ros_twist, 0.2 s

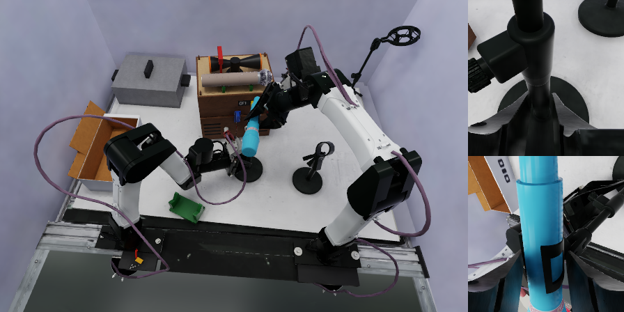R 304 -52 272, 25 63 -73, -22 -70 -68, 40. L 289 -48 69, 39 -91 -16, -92 -39 -2, 17. Camera -188 -13 849, 53 2 -85, 7 -100 2

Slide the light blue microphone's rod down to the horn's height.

right_twist: {linear: {x: 0.000, y: -0.001, z: 0.000}, angular: {x: 0.00, y: 0.00, z: 0.00}}
right_gripper: {position: 0.000}
left_twist: {linear: {x: 0.000, y: 0.005, z: 0.000}, angular: {x: 0.00, y: 0.00, z: 0.00}}
left_gripper: {position: 0.000}
